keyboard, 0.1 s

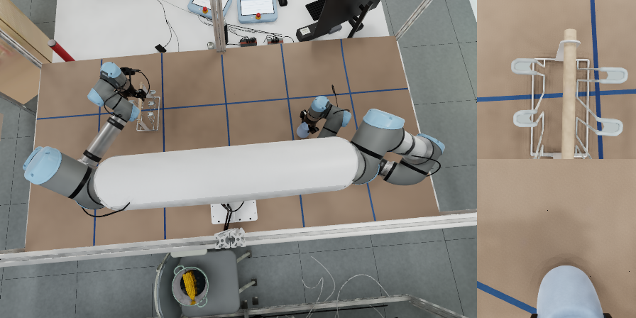R 383 1533 559, 0 100 -1, 50 -1 -87, 64. L -575 1414 672, 1 100 0, 100 -1 3, 88. Camera 1645, -1 97 23, 100 1 0

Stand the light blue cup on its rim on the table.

R> x40 L> f1
